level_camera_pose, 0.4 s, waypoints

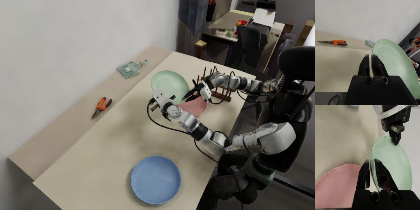R 131 623 690, -85 46 -24, -52 -79 32, 13. L -10 583 674, -49 14 86, 75 -43 50, 5. Camera 753, 0 69 72, 100 0 0
R533656422415546476448421532013 L498646419451514586575457550005

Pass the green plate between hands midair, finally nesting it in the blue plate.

R533656422414546476449420532000 L497645419451513586575457550000
